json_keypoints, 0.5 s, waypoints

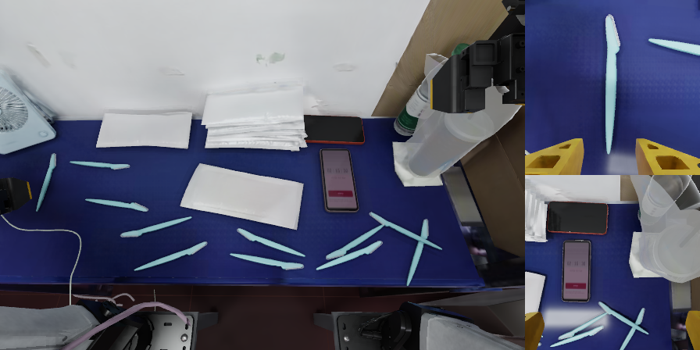R 283 -271 300, 47 1 -88, 2 -100 0, 94. L 254 507 72, 53 6 -84, 12 -99 0, 32. Camera 52 -1 541, 45 1 -89, 0 -100 -1
{"right": {"points": [226.7, -272.5, 405.6, 282.0, -214.4, 299.7, 283.7, -328.4, 299.4]}, "left": {"points": [189.5, 499.7, 172.8, 256.7, 481.1, 71.6, 250.4, 533.2, 71.5]}}

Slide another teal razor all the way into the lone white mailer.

{"right": {"points": [226.7, -272.5, 405.8, 282.1, -214.4, 300.0, 283.9, -328.4, 299.7]}, "left": {"points": [192.5, 504.0, 165.2, 259.9, 483.2, 64.8, 254.4, 534.4, 63.7]}}
